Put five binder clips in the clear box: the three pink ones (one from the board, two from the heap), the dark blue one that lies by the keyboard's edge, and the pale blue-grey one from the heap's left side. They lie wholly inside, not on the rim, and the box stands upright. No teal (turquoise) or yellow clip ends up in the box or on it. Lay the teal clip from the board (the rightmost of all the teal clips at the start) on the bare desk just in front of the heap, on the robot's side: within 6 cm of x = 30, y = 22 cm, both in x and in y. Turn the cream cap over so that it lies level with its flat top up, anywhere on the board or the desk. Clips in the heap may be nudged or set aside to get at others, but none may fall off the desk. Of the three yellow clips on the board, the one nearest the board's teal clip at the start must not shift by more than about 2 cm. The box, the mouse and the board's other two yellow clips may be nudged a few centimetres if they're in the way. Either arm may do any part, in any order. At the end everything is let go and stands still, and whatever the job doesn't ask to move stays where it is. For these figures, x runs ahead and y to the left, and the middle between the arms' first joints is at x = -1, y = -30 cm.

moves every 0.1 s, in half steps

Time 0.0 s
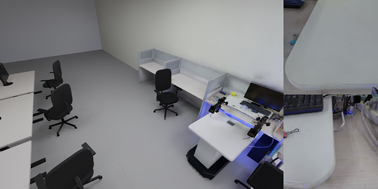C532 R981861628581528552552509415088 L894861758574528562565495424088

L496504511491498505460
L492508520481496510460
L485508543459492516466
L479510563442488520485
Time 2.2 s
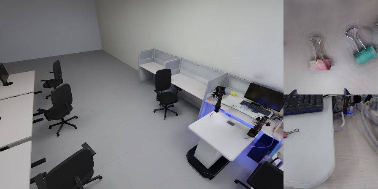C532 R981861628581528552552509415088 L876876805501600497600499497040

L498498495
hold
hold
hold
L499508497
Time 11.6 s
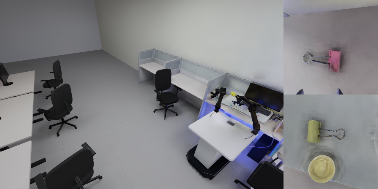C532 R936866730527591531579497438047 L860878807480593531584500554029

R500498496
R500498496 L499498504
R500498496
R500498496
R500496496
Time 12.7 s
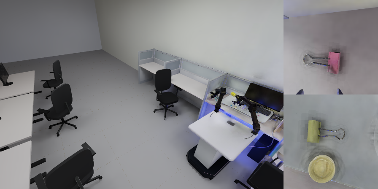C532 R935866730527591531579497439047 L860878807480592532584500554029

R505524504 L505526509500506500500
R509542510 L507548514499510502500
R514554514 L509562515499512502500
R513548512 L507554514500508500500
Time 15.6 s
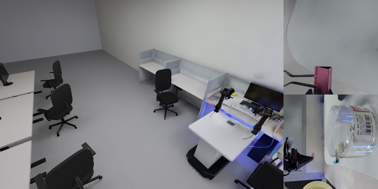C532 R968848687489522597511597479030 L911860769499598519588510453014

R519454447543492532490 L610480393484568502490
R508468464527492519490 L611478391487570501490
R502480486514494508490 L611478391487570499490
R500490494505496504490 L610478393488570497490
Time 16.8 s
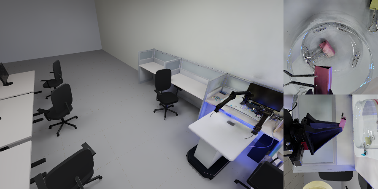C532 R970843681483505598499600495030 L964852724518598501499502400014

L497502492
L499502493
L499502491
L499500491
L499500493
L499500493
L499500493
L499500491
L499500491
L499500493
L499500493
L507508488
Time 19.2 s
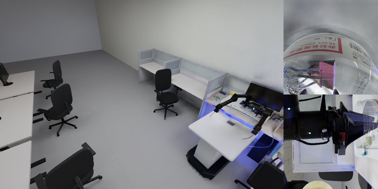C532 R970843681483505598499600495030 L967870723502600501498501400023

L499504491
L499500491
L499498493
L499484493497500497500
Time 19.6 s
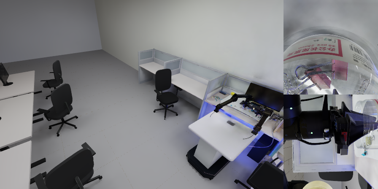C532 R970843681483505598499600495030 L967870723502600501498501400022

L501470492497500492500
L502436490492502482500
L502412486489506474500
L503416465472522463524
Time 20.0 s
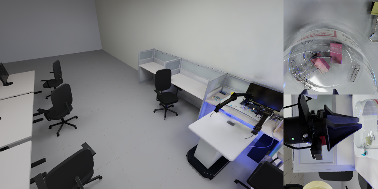C532 R970843681483505598499600495030 L967859721513599497495498400027

L503432449456536454524
L506454427440554439514
L507464412433566426500
L508464406436566414500
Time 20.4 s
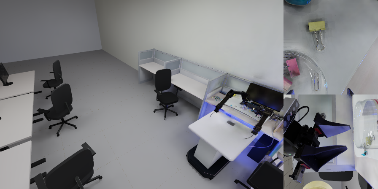C532 R970843681483505598499600495030 L965854711538581457462471412046

L508458411440560407500
L507452423450546411500
L503450432456538416500
L501454444465528427500
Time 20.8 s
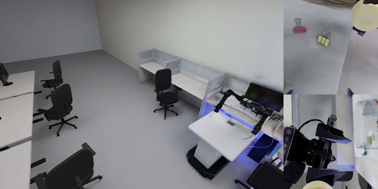C532 R970843681483505598499600495030 L965851699555540427429477434046

L498458452470522436500
L493460458472516446500
L490466461476516452500
L489474470482512465500
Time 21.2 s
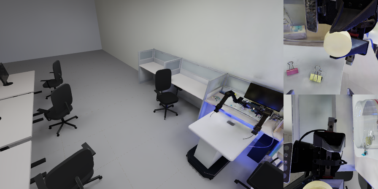C532 R970843681483505598499600495030 L964847693558511419419492441046

L487478478487510473500
L491486485493508486500
L493492491496506494500
L495496491
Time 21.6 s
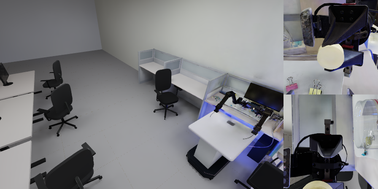C532 R970843681483505598499600495030 L964845691557502418418497443046

L495500491
L494502493
L494502493
L494500493
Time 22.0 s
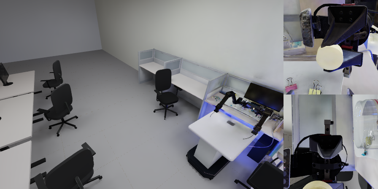C532 R970843681483505598499600495030 L964845691557502418418497443046

L496500494
L496500494
L494500493
L494500493
L496500494
L496500494
L496500494
L500496483
L507492473
L516486459
L523486453
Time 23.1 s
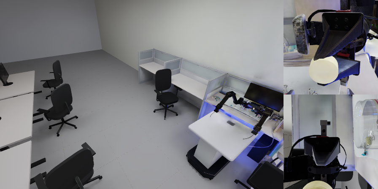C532 R970843681483505598499600495030 L965843686556502417417498444046

L522492457
L518498466
L513502477
L510502485
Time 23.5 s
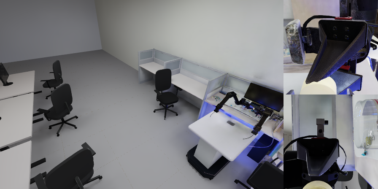C532 R970843681483505598499600495030 L969842680556502417417497444046

L506500491499502502474
L501500496499502502474
L500500496500502500485
L498500495500504500491
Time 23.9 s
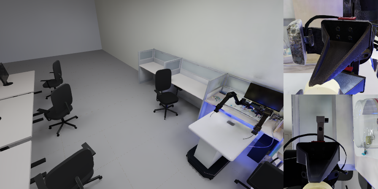C532 R970843681483505598499600495030 L970842680556502417417497444030

L498500495500504500491
L498500495500504500491
R502500501501502498517 L498500495
R502500501501502498517 L498500495
R508500490501502498513 L493502506501502503490
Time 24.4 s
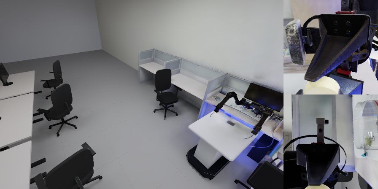C532 R971843681484505599499600495045 L969842680555502417417497445030

R513500477 L491504518505500504490
R523500460498502495524 L488506540513500510490
R525502448494504489524 L485508559520500515490
R520506445484510476514 L485514569528500522490
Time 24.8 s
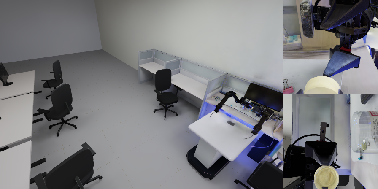C532 R976842673489508599504600493069 L968843688555514418417495444030

R511512446476514469500 L482520572533500526490
R508516437466522456500 L478524575536500529490
R512522427457530446500 L473526578537500532490
R512524410446536431500 L472530590543500537490
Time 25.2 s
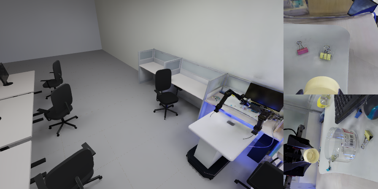C532 R978842661511527595530591470069 L966845702551540424419493441030

R513528398439538421500 L470534602548498541490
R516528386433540415500 L461546622555498550490
R520528381430542411500 L455548633560498554490
R522528382430544416500 L448560641565498558490
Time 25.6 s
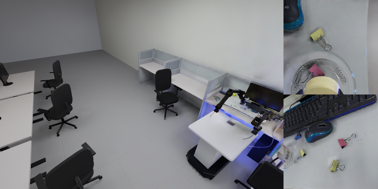C532 R981843640556541572556546430069 L962850726537576447423493436030

R523522384433544419500 L445566642565496558490
R518514412449532440500 L448576641564494556490
R515510437463524459500 L451580638563494553490
R507506471480510479500 L460578615553496545490
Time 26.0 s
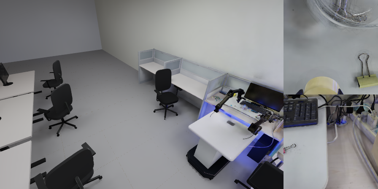C532 R984845625582533547549503413069 L955864751509598483427495431030

R504506489490504492500 L466570594543496537490
R502504501 L476554555526498521490
L484544528513498512490
L494530509
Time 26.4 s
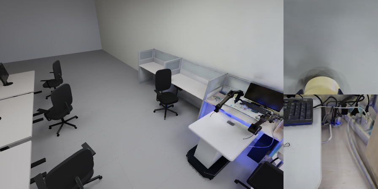C532 R984845624583532545548500412069 L952874760496600498429496430030

L496518505
L495512502501500503514
L493506501501500503513
L493504501501500503509
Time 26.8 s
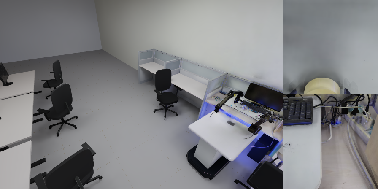C532 R984846625583532545548500412069 L952876761497600499429497430041

L493500501
L494498500
L494498500
L493486501
L493474501499502502500
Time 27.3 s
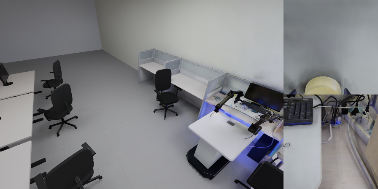C532 R984846625583532545548500412069 L953875761497600499429497430041

L481458494499524502500
L467448487500546504500
L449452477500582504500
L438462471501610503500
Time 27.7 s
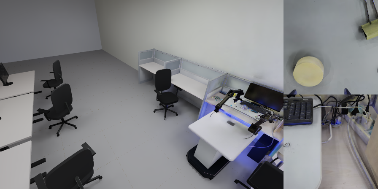C532 R984846625583532545548500412069 L947867758496600500409496458041

L434478467499628502500
L437484468500634500500
L439488469500630500500
L441490470500626500500
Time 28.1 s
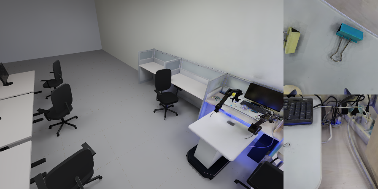C532 R984846625583532545548500412069 L935864752497600500406497535041

L455492478500598500500
L467494485500572500500
L481498493500538500500
L489500496499516502500
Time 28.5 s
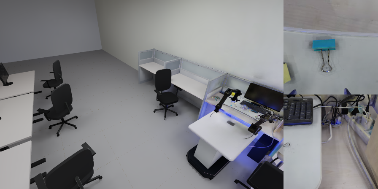C532 R984846625583532545548500412069 L931863750498600501426498568041

L493500497
L491500496
L493500497
L493500497
L493500497
L493500497
L493498497
L493500497
L494500498
L494500498
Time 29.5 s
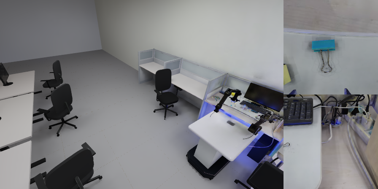C532 R984846625583532545548500412069 L930864750498600501427498569041

L496498499
L496498499
L496498499
L496498499
L496498499
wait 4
L497510497
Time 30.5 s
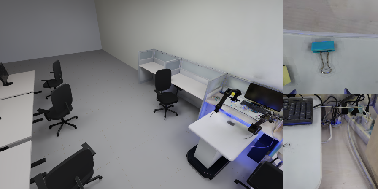C532 R984846625583532545548500412070 L930863749498600501427498569041

L494520493
L489538485500498500500
L487552480501496498500
L490552483
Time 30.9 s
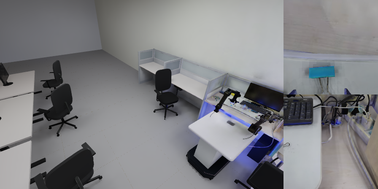C532 R984846625583532545548500412070 L926871746496600500428497569041

L494546489501494496500
L499534497501496496500
L503528499
L506518502
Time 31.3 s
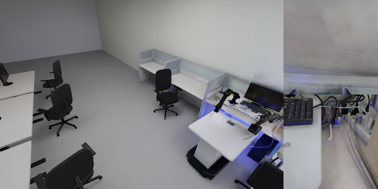C532 R984846625583532545548500412070 L925877745497600501427498568041

L504514501
L504508501500498500473
L502508501500498500473
L499508504501498503484
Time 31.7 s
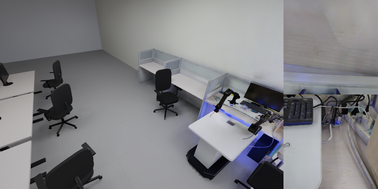C532 R984846625583532545548500412070 L926877744499600500427499568025

L499508504501498503490
L499508504501498503490
L499508504501498503490
L499502504
L499496504
L499482504
L500472504
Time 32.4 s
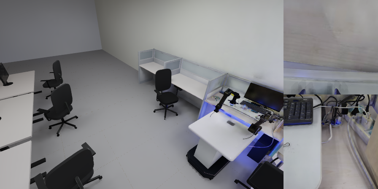C532 R984846625583532545548500412070 L926875745498600500427498568025

L499474502
L497480501
L497490503
L499496504
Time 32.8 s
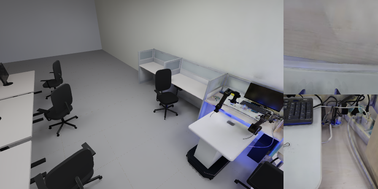C532 R984846625583532545548500412070 L926872745497600500427498568025

hold
hold
hold
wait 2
L496492505500482500490
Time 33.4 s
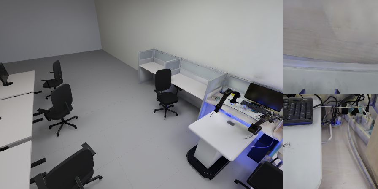C532 R984846625583532545548500412070 L926872745497600501426498567025

L491484511500466500490
L478474521500432500490
L471466529500406500490
L464474535500386500490
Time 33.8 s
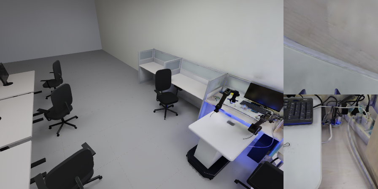C532 R984846625583532545548500412070 L922867750497600501404497529025

L462484536500378500490
L462494536500374500490
L462500534499374502490
L462502534500374500490
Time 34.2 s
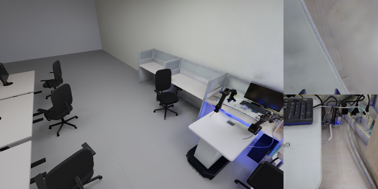C532 R984846625583532545548500412070 L915865757497600500411497454025

L462502536500374500490
L464500537500372500490
L464500537500372500490
L464502535500374500490
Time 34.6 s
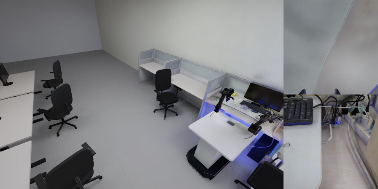C532 R984846625583532545548500412070 L908865764496600498470497405025

L464502535500374500490
L464502535500374500490
L464500537501372498490
L464500537501372498490
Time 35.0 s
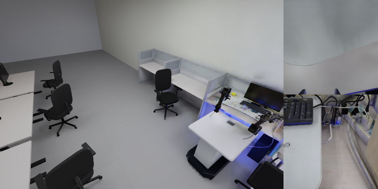C532 R984846625583532545548500412070 L900865771497600498546499411025

L466502536501372498490
L466502536501374498490
L466502536501374498490
L467506539501374498490
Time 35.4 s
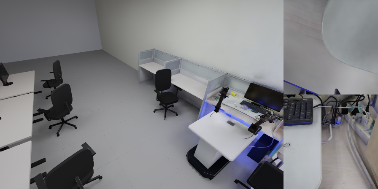C532 R984846625583532545548500412070 L893865778498600497595501470025

L466508540501372498490
L468510541501372498490
L468510543501372498490
L468514541501374498490
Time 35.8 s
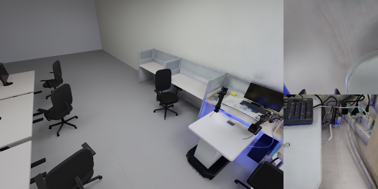C532 R984846625583532545548500412070 L886866785500600498589501547025

L466518542500374500490
L466528542500374500490
L466536542502372501490
L466544540502372501490
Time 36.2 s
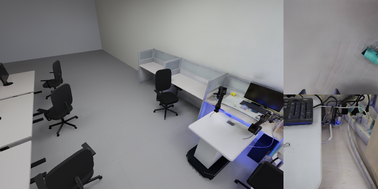C532 R984846625583532545548500412070 L879871792500600498530502595025

L466550540502372501490
L464552542502372501490
L464552542503374499490
L468552537503390499490
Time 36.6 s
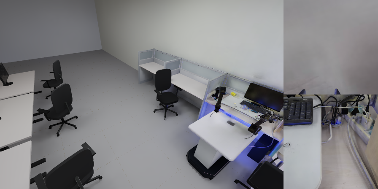C532 R984846625583532545548500412070 L872880799499600499455500589025

L473554530500406500490
L484550517500440500490
L492544510500466500490
L499532504501488498490
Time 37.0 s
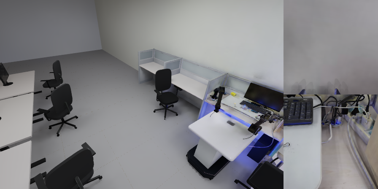C532 R984846625583532545548500412070 L870888802499600499427499568025

L499524502
L499514502500498500516
L500510500500498500516
L501506498500500500511
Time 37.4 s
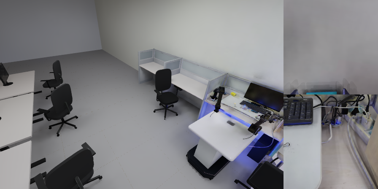C532 R984846625583532545548500412070 L870890802499600500426499567039

L501506498
L500504500
L500504500
L500492500
L500482500
